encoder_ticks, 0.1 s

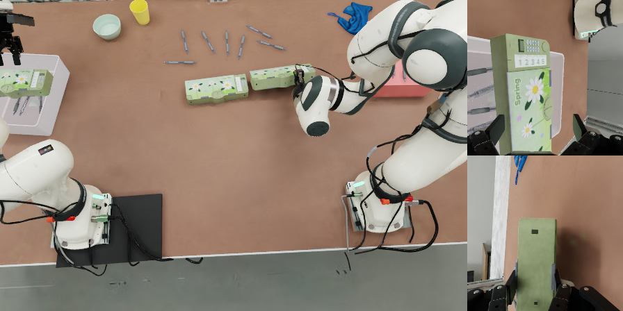R joints 26 15 14 -152 -131 126 -112, 451 -287 84, 87 -3 -50, -50 -12 -86, 48. L joints 33 54 -29 -60 34 59 101, 487 773 193, -78 3 -63, -63 3 78, 89. Camera -247 -3 1105, 35 -2 -94, -5 -100 0
2342,2217,2210,320,561,3484,769,48,2422,2663,1724,1360,2437,2723,3194,89

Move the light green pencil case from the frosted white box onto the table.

2343,2222,2210,321,561,3482,772,8,2422,2663,1724,1360,2437,2723,3194,89
